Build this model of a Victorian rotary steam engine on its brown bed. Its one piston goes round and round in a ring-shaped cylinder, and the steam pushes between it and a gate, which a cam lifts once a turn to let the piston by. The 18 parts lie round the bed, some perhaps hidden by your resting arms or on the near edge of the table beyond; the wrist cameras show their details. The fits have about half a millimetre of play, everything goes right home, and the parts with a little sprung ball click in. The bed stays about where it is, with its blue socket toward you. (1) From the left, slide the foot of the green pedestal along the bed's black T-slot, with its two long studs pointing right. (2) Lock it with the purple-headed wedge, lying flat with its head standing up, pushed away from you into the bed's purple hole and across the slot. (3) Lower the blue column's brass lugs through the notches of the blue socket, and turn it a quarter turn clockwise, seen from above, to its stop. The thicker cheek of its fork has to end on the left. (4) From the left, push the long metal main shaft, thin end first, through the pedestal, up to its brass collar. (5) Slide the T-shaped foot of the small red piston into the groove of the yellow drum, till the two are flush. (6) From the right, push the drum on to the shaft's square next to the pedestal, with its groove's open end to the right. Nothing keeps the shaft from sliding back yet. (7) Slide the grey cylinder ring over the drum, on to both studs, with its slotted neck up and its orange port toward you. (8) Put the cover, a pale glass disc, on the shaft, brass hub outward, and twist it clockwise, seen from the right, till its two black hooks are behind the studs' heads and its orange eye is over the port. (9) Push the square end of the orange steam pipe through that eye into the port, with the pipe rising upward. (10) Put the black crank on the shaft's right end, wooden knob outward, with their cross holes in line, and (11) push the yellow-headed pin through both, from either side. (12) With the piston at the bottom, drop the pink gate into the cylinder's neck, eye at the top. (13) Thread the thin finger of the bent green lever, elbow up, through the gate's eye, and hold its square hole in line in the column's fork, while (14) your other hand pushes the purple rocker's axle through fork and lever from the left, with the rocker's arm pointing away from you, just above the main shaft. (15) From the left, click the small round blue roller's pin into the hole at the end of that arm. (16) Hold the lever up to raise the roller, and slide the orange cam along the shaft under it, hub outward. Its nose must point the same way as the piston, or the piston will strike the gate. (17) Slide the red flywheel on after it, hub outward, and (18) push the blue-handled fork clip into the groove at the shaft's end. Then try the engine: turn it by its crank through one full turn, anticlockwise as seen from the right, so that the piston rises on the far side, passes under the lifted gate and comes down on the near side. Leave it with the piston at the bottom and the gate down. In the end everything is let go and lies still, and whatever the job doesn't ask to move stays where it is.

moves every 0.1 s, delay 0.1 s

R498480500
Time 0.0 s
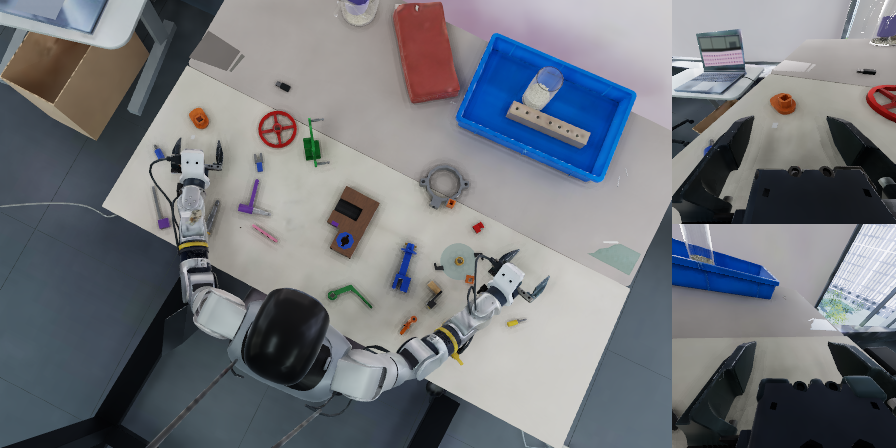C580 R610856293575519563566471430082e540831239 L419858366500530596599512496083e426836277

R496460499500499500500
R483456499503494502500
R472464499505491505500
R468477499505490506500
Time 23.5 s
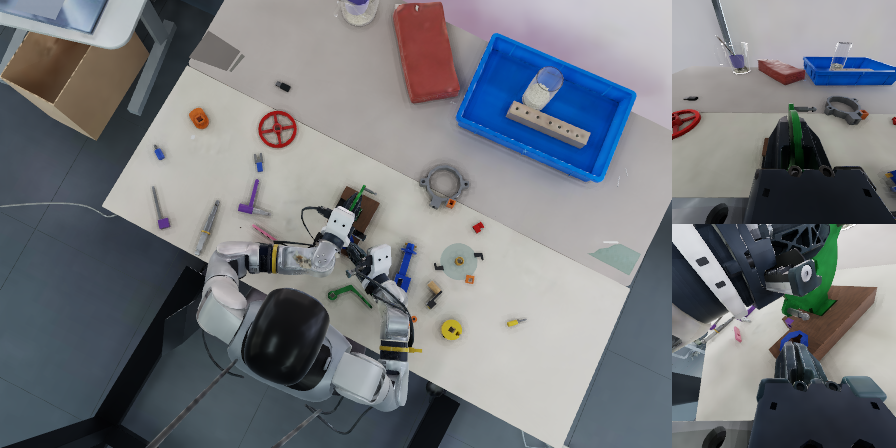C580 R505860305445531578580545539000e527838225 L512844330546519587588500453006e444833291

R498509496496500500500 L506498496499503499495
R498510496496500499500 L505498496499503499495
R498510496495500499500 L505498497499503498495
R498510496495500499500 L504498497
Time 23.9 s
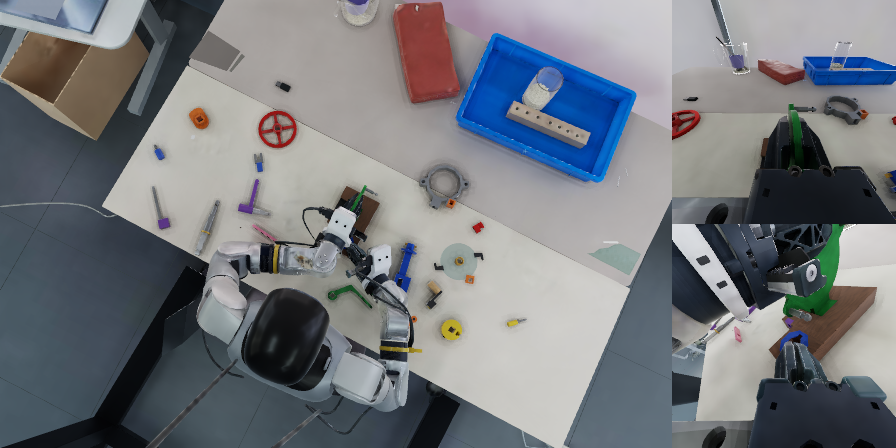C580 R505860305445531578580545539000e527839225 L512844329546520587588500453006e444833291

R498510496495500499500 L504498497
R498510496495500499500 L504498497
R498510496495500499500 L504498497
R498510496495499499500 L504498497
R498510496496499500500 L504498497
R498509496496499500500 L503499497
R498510496495500499500 L502501497
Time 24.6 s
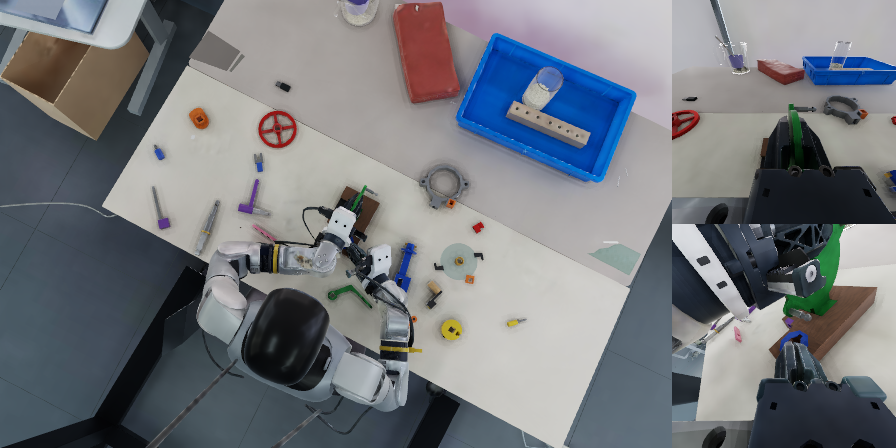C580 R505860305445531578580545539000e527839225 L512844329546520586588500453006e444833291

R498510496495500499500 L502500497500502499514
R498510496495500499500 L502500497500501499511
R498510496495500499500 L501501498500501500508
R498510496495500499500 L500503498
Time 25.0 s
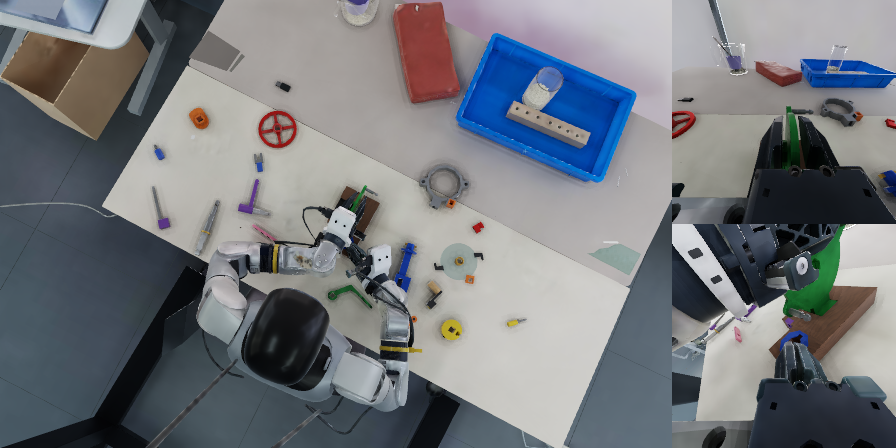C580 R505860305445531578580545539000e527839225 L513843329548518586587497451017e444833291

R498510496495500499500 L499504499
R498509496496500500500 L499504499
R498509496496500500500 L496494494
R498510496495500500500 L492483491500499502500
R498510496495500499500 L490474487
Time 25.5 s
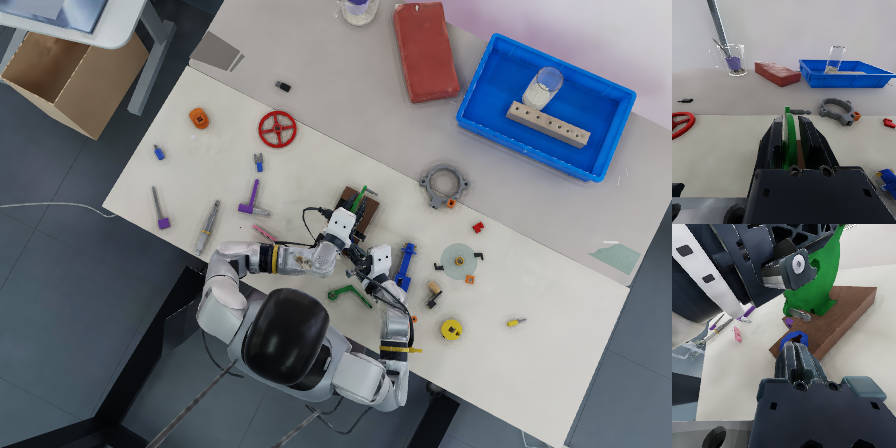C580 R505860305445531578580545539000e527839225 L512840328548517586587499451017e443832292

R498510496495500499500 L491472487498499502500
R498510496495500499500 L479482493497501503500
R498510496496500500500 L467493498495503505500
R498510496496499500500 L459500503494504506500
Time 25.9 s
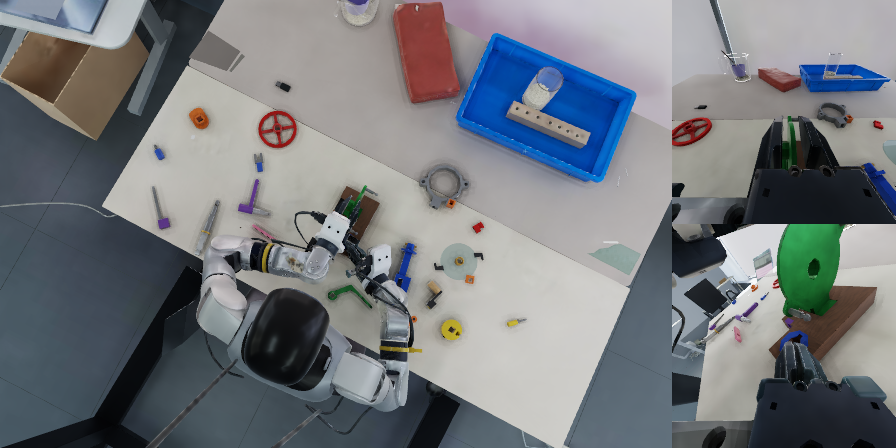C580 R505860305445531578580545539000e527839225 L507833325548519586587501451017e439829294

R498509496496500500500 L462502501493505505526
R498510496495500499500 L463504502493506504526e454478492
R498510496495500499500 L462505503493506504515
R498510496495500499500 L462504503493506504500
